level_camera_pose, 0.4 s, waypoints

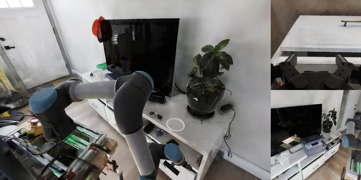R 229 867 481, 33 90 30, -68 0 73, 85. Camera 678, -4 52 85, 100 8 0
R557717370533590530432500573085

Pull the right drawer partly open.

R557719371533589531432500573085
